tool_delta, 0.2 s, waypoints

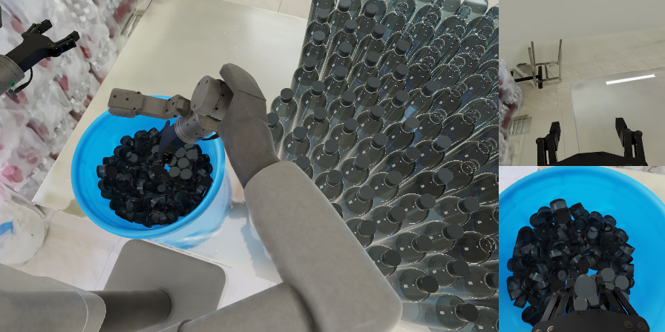R -206 627 280, -61 79 4, 8 1 100, 27. L -442 568 556, 42 21 88, 90 0 -43, 72. Camera 799, -1 93 36, 100 1 0

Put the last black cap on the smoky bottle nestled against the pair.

R502506405477512526487 L500500500500500500501
